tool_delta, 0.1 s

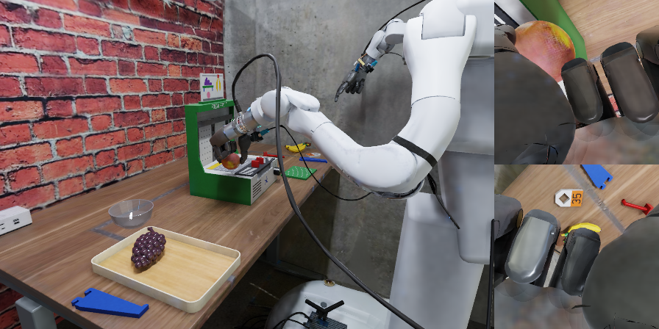R 454 93 1455, -49 82 -29, -16 -42 -89, 94, tips -33 -104 249, -34 -216 249, -3 -137 150, 18 -140 143, 34 -152 127. L -52 265 928, 3 96 29, -99 0 11, 56, tips -51 134 240, -52 202 240, -19 146 142, 0 150 132, 19 159 122. Camera 418, 0 28 96, 100 0 0

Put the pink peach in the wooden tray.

R500500500 L528503496500501499457
